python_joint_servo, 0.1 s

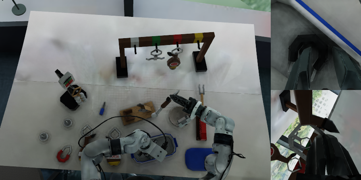R joints -75 -53 40 55 -74 -63 -37, 415 -109 216, 51 84 -18, -31 38 87, 5. L joints -74 26 -74 -1 -13 37 -64, 214 -50 17, -24 -37 -90, -83 56 0, 28. Camera 73 27 1132, 37 1 -93, 6 -100 1
right.servo_j([-1.317, -0.932, 0.694, 0.953, -1.287, -1.092, -0.637])
right.gripper.move(0.005)
left.servo_j([-1.286, 0.459, -1.288, -0.023, -0.219, 0.644, -1.110])
left.gripper.move(0.028)

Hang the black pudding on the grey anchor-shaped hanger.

right.gripper.move(0.000)
left.servo_j([-1.285, 0.452, -1.304, -0.010, -0.212, 0.643, -1.106])
left.gripper.move(0.000)
